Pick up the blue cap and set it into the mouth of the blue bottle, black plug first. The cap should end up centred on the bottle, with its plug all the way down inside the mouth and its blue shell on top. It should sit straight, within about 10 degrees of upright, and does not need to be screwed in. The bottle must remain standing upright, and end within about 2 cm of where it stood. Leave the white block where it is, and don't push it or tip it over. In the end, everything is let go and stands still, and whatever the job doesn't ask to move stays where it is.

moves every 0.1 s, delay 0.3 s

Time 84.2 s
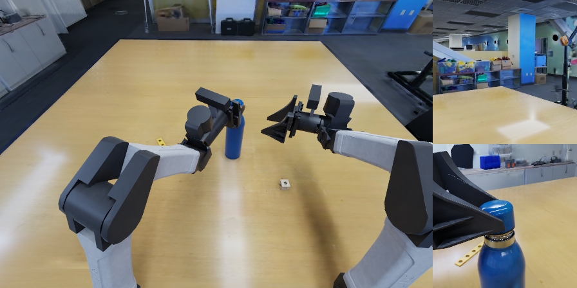C547 R543606376410508542542503590074 L521594388556479580582500443040

L502485503500500500490
L502486503
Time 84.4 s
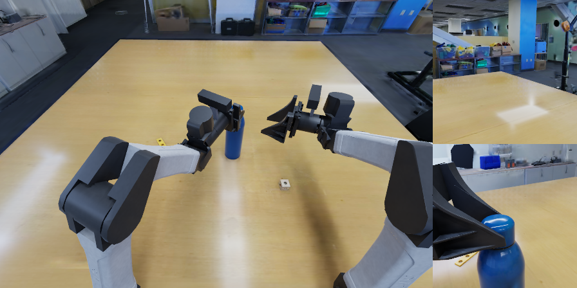C547 R543606376410508542542503590074 L521598388556485581582499443040

L501489502
L501492501
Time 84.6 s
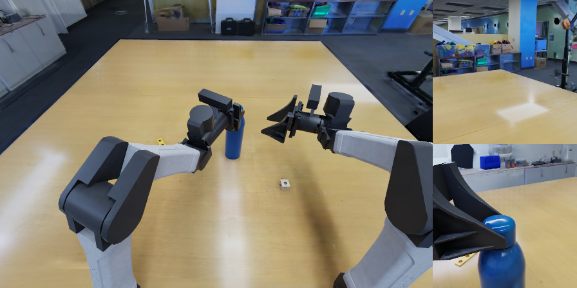C547 R543606376410508542542503590074 L522599388556486582582499443040

L501493501
L501497501
